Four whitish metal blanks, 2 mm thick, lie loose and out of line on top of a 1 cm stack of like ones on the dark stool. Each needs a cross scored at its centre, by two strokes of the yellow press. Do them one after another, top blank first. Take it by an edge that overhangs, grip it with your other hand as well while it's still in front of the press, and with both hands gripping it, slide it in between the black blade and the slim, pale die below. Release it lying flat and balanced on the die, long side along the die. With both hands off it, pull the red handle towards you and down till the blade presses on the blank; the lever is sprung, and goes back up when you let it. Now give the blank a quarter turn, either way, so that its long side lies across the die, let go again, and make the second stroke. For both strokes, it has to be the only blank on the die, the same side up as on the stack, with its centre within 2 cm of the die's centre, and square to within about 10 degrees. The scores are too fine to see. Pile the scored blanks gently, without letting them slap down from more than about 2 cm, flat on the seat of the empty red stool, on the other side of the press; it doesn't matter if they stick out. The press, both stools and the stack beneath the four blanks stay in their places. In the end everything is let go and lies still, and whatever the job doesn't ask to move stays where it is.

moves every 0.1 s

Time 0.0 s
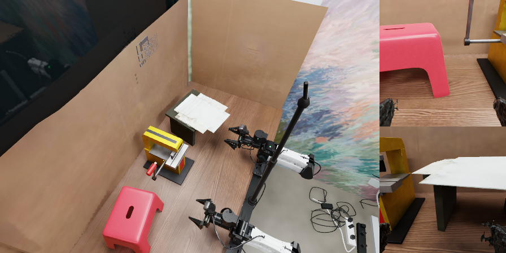C552 R559788457407499537537506593091 L507795346410509543543502590091

R500499500503499499463 L501499504497503501463
R499498500507499497463 L502498508495506503463
R499497500513498495483 L504496513490511506483
R499495501519498493500 L506492516486514510500
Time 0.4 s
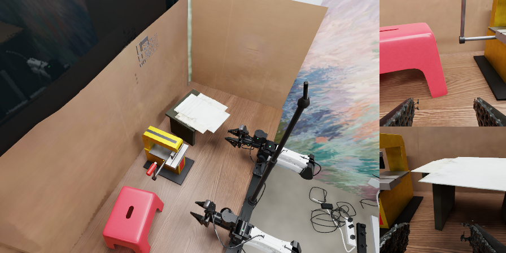C552 R559788457407500537537500593054 L507795348412510547548508587054

R499493502523498492500 L506492517483516512500
R499491502526497491500 L506489518481517514500
R500489502528497490500 L507489518481517516500
R500487502529496490500 L508487518481518517500
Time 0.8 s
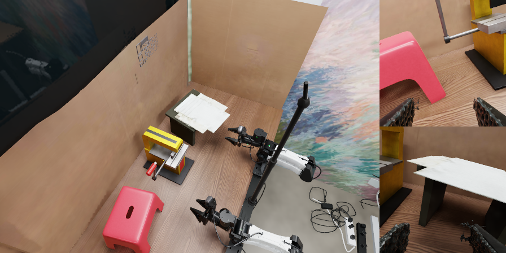C552 R560789460407502538536476590054 L508795352419510558558528577054

R499483501530495491500 L508485517482518519500
R499482501530495491500 L508487517482518519500
R499483500530495491500 L508486517483518521500
R500483500530495491500 L509487516483518521500
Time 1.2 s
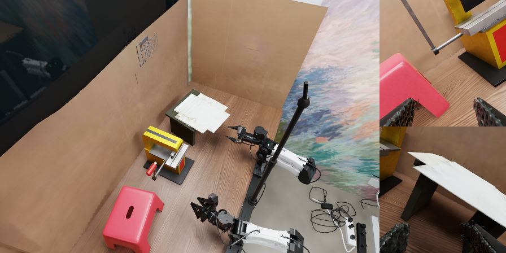C552 R560787462407502537531450581054 L509793356427508568562550561054

R500482501530495492500 L509489514483518521500
R500482502531495492500 L509489513484518521500
R500483502530495491500 L509488513485518523500
R500484502530495491500 L510488513486518523500
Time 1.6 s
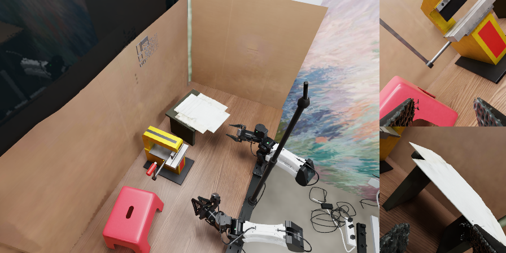C552 R561785465407502536524428565054 L510793359437506577559569542054

R500483502531495491500 L510489512486518523500
R500483502531495491500 L510490511487518524500
R500483502530495491500 L510488510488518525500
R500483502530495492500 L511488510488517525500
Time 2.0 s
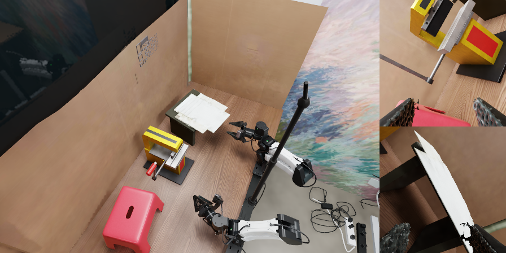C552 R562783467406501535515412544054 L512793361448505585549584524054

R500484503531496492500 L512487510489517526500
R500485503530496492500 L510484509491516527500
R500486501523496493500 L507485506493512521500
R500486501521497494500 L507485505494512520500
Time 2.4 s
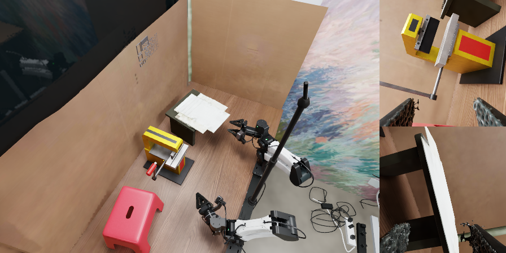C552 R563781469406501534507403522054 L515793363459504591534593511054

R500485502522497494500 L506483505494513523500
R500488502518498495500 L504483504495510520500
R500487502516498496500 L504485504495510519500
R500487502515499497500 L505484504496510522500
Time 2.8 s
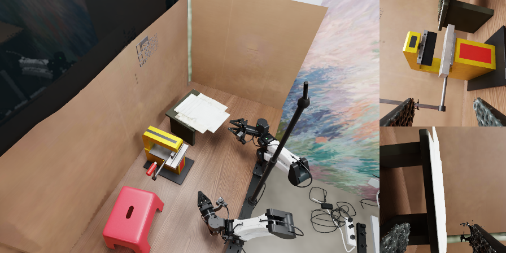C552 R564781469406501534502400508054 L516791365468503595519598504054

R500487502512499498500 L502484503496509521500
R499488501508499499500 L501487502497507517500
R499488500506499500500 L499487501498505513500
R499489500505499501500 L499487500499503510500
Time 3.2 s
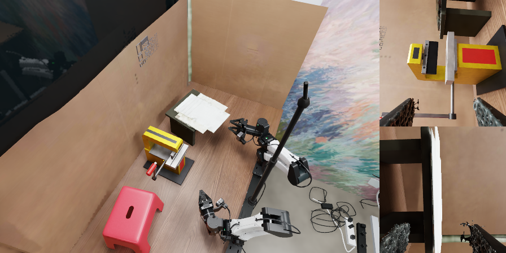C552 R564780470406501534500400503054 L517791365473502596508600500054

R499489500504499501500 L498487500500502507500
R499490500503499500500 L497488499500501506500
R499493500 L497488499500501505500
R499495500 L497488499500501505500
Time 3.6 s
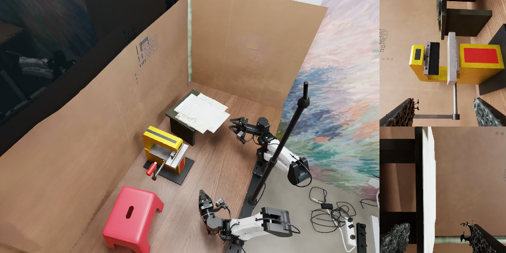C552 R563778470406499533501400500054 L517790365474502597505600500054

L498490500500501504500
L500494500
L500497500
hold
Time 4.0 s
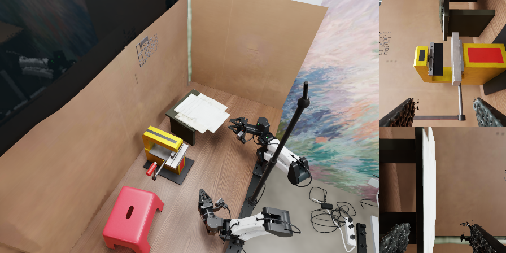C552 R563778470406499533500400500054 L517788365475501597502600500054

hold
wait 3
R496504504500501500500
R492508507500502501500
R484513510
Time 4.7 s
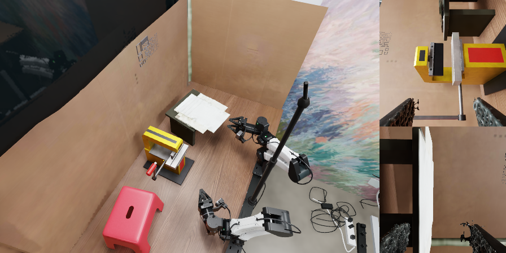C552 R561776470405497531502400497054 L517788365475501597502600500054

R479522512498503500500
R478528514496504498500
R479527514495505497500
R484520510496505498480
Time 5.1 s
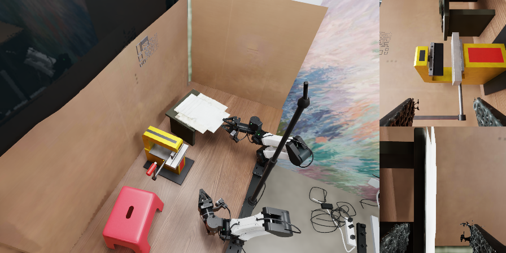C552 R552781473405498530502400498049 L517788365475501597502600500054

R487512507498504499480
R494505506499504500460
R499501505500503501465
R503490503502503502486
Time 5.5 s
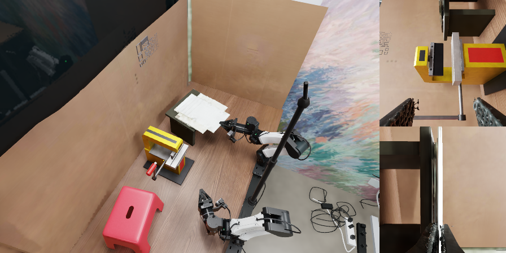C552 R549783475405499531501400500002 L517788365475501597502600500054

R505488501
R505480501
R504472501502503502500
R503475502503502503499
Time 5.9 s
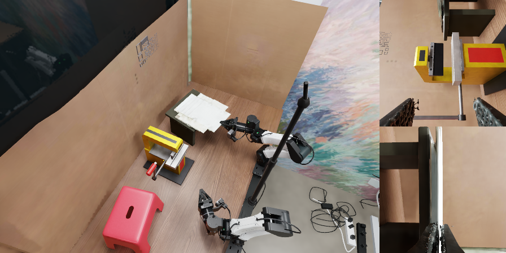C552 R550781474405503531497400503002 L517788365475501597502600500054

R503478503504502504499
R502480503505502504499
R501480501505502505499
R501480501505502505499
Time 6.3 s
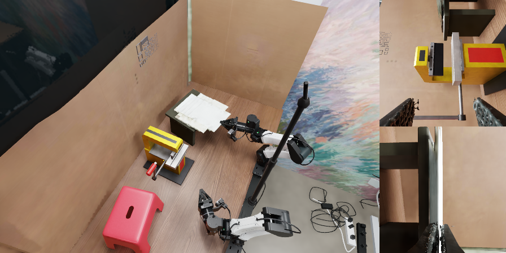C552 R550781474405504531497400503002 L517788365475501597502600500054

R502481502505502505499
R502481502505502504499
R501484502504501504499
R500487501503501503499
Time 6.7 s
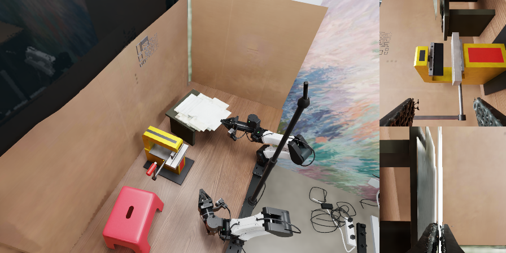C552 R550777474405501532500400500002 L517788365475501597502600500054

R500493501
R500497501
hold
hold
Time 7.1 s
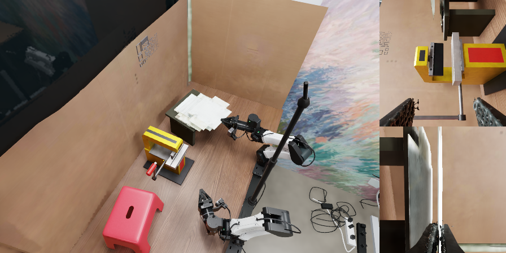C552 R550776475406499533501400499002 L517788365475501597502600500054

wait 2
R502500494500502500499
R504498489500504500499
R505496475500505501499
R506496467500505501499
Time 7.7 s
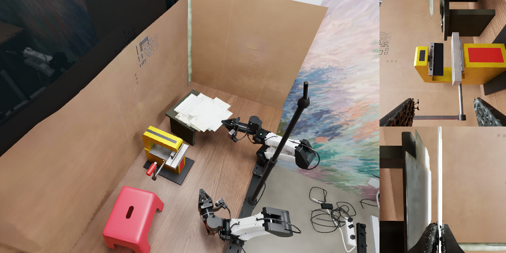C552 R551773468406499534501400499002 L517788365475501597502600500054

R506500475500506500499
R508503479500507499499
R509506478499508498499
R507507483499507498499
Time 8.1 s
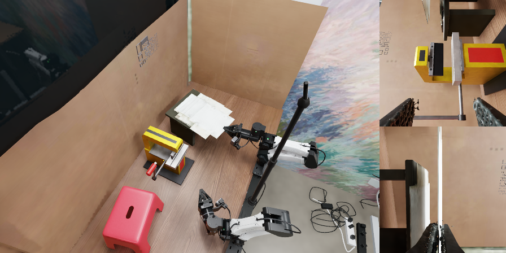C552 R552772454405498532502400499002 L517788365475501597502600500054

R508500484500507501499
R509501482499507500499
R509503477499506499499
R510500478500506499499
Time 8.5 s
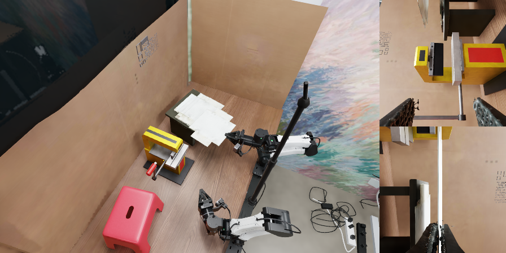C552 R553772442404498528502400499002 L517788365475501597502600500054

R512499481500509500499
R513500483500510500499
R511502481500509499499
R509505479500508498499
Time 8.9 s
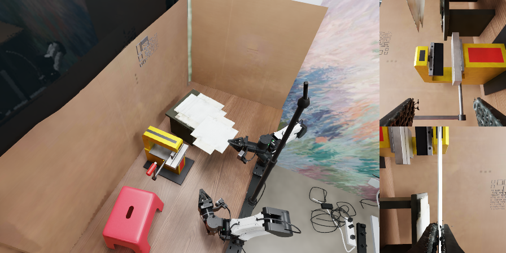C552 R556770430403497525504400501002 L517788365475501597502600500054

R507507485501508497499
R505510482502506497499
R502511477502504498499
R500514467503500498499
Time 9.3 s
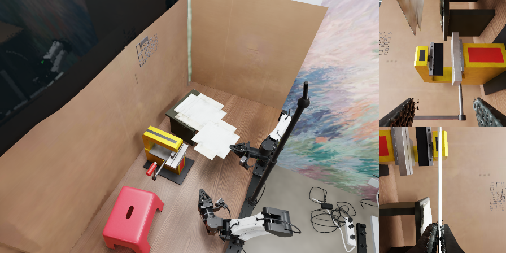C552 R557770420403497525504400504002 L517788365475501597502600500054

R500515474504499497499
R497520474505498496499
R494522472504498498499
R492525467505496497499
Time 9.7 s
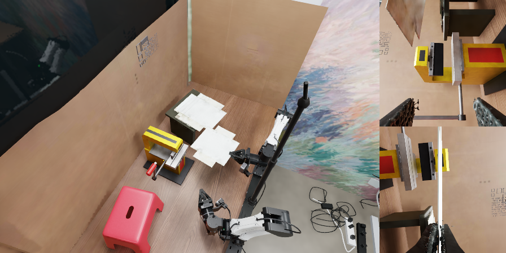C552 R556771412403496523506400507002 L517788365475501597502600500054

R489534467508494496499
R488537470508494496499
R488538473509494496499
R489541478511494494499
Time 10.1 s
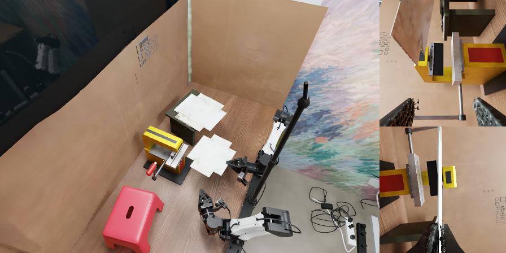C552 R551777400402496519506401508002 L517788365475501597502600500054

R490538483511494495499
R491534488510494495499
R493532491511495495499
R495529492510495495499
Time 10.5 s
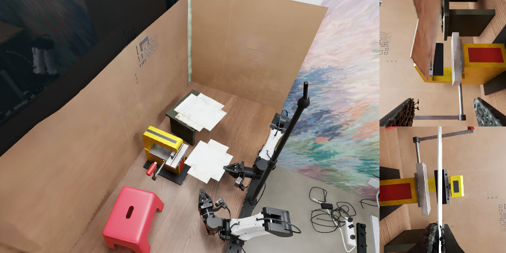C552 R547782396402496517505400508002 L517788365475501597502600500054

R498526495510495495499
R498524496509496496499
R498522497508496496499
R497525497510496495499
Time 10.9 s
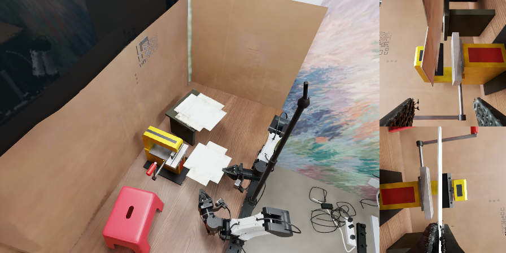C552 R546784394401496515505400507002 L517788365475501597502600500054

R497524497509496496499
R497523497509497496499
R499522498510497495499
R501518499509497496499
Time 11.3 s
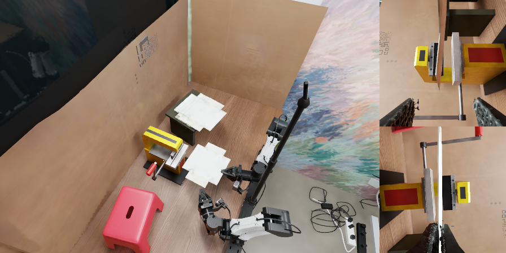C552 R545787393401496515505400506002 L517788365475501597502600500054

R501515500507497496499
R501515500508497496499
R501515500508497496499
R501514500507497497499
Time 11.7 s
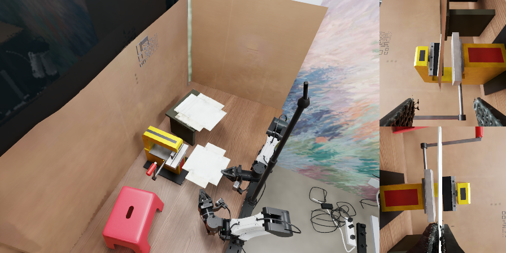C552 R544787393401497514504400505002 L517788365475501597502600500054

R502514501507498497499
R502513502506498497499
R502508502503499498499
R501503501
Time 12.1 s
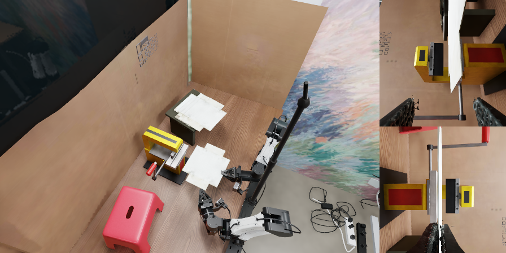C552 R545790393401499512501400500002 L517788365475501597502600500054

R501502501
hold
hold
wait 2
L497502503500499500500
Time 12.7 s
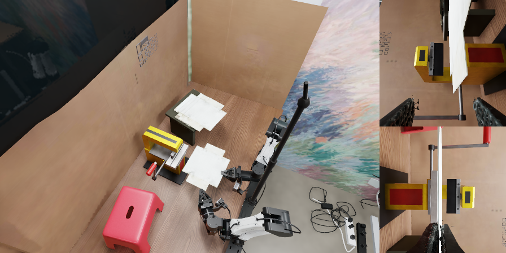C552 R545791393401499511501400499002 L517788365475501597502600500054

L493505507501498500500
L490509516501497501500
L489515524501498498500
L489516528500498495500
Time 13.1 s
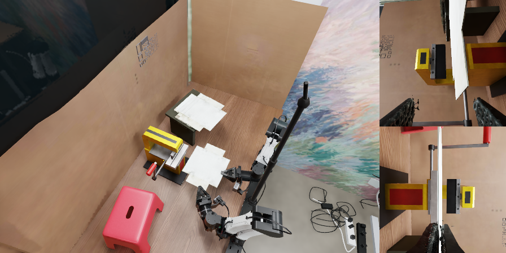C552 R545791393401499511501400499002 L514790371476499597498600501054

L489514529500497495500
L492505525500498498480
L494503520500499499480
L496501512500499500460
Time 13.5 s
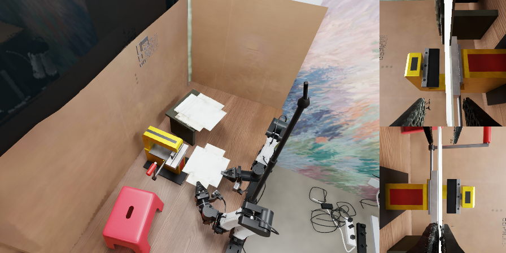C552 R545791393401499511501400499002 L513792379477500597501600500024

L497501507500499500465
L499501503500499500486
L499500502
R491499502500499500499 L492500505
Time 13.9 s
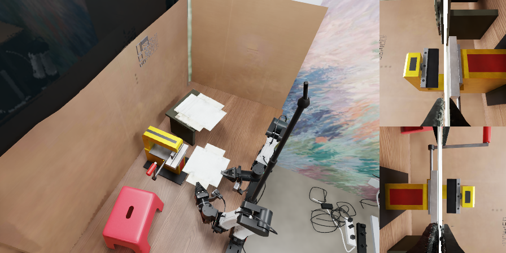C552 R545791393401499511501400500002 L512792380476500597501600500002

R483499503500497500499 L484500507
R476499505500497500499 L477500510
R473499506501497501499 L474500511
R467498508501497501499 L468499514
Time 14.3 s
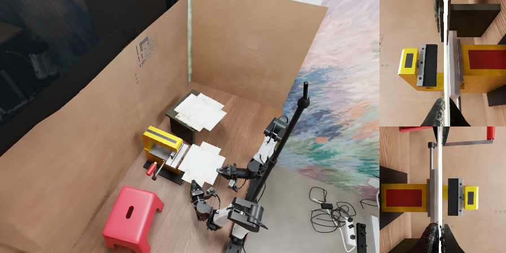C552 R538791397401499511501400500002 L506793383477501597502600500002

R462498510501497501499 L463498516
R472498505501497501499 L473498512
R471498505501497501499 L473498511
R466498507501497500499 L468498513501498501499
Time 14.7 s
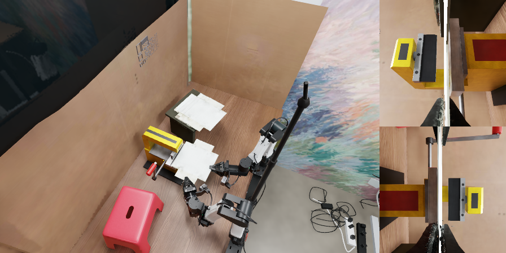C552 R528791402401499510501400500002 L496792388477500597501600500002

R466498507501497500499 L468498514
R464498508501497501499 L466498514
R461498509500497501499 L463498515
R464499507500497501499 L466498514
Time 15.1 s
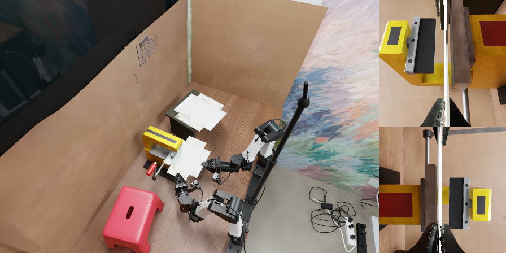C552 R517791408401499510501400500002 L485792394477500597501600500002

R464499508 L466498514
R462500510500498500499 L464499515
R466503510 L468502514
R473507507500499500499 L474505511
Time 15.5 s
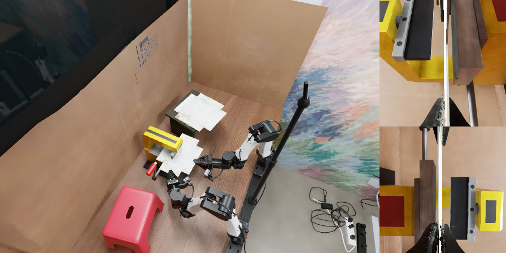C552 R507791412401500510500400499002 L475793398477500597502600500002

R482511504 L484508507
R487512502499500500499 L489508505
R491508500499500500540 L493504502500497501540
R492504500500500500540 L494500502500497501540
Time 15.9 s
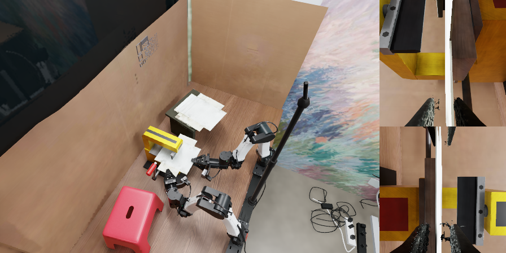C552 R504793413401499510501400500029 L472795399476500597501600500030

R494504499500500500540 L496502501500498500540
R495507499500500499524 L498503500500499500523
R506508500500501499500 L503503491500500500513
R516509501500503498493 L507503482
